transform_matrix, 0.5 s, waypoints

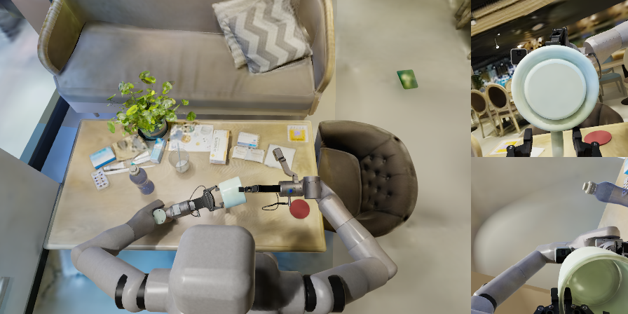R 331 -37 292, -4 100 7, 26 8 -96, 6. L 341 40 187, 24 -93 28, -91 -31 -25, 47. Camera -7 -39 1275, 43 2 -90, 1 -100 -2
right matrix: 0.966 0.256 -0.044 0.331 0.025 0.075 0.997 -0.037 0.259 -0.964 0.066 0.292; gripper: 0.006
left matrix: -0.323 -0.915 0.243 0.341 0.190 -0.314 -0.930 0.040 0.927 -0.254 0.275 0.187; gripper: 0.047

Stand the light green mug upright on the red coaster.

right matrix: 0.967 0.226 0.121 0.335 -0.008 -0.447 0.894 -0.107 0.256 -0.865 -0.431 0.239; gripper: 0.000
left matrix: 0.050 -0.886 0.462 0.334 -0.162 -0.463 -0.871 0.158 0.986 -0.031 -0.167 0.207; gripper: 0.070
